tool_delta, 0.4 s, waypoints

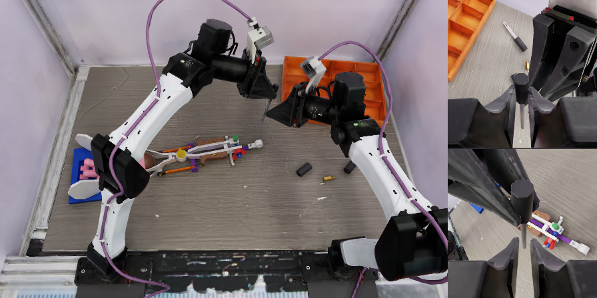R 113 693 501, -82 26 50, 56 48 67, 15. L 107 648 530, 94 32 5, 17 -35 -92, 14. Camera 962, -1 87 49, 100 2 0

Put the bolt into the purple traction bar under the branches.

R498499475501499500499 L500500500500500500486
